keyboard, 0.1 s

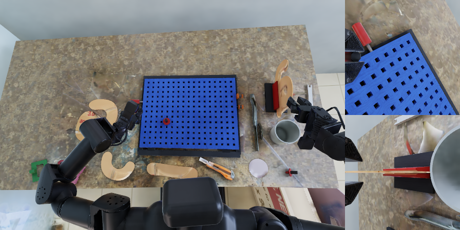R 462 912 325, 6 70 71, -100 0 8, 30. L -276 1006 336, 14 75 65, 84 26 -48, 14. Camera 1127, -9 95 28, 100 9 0

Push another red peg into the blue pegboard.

R> x1 L> d27 w3 i1 e2 l2 x14
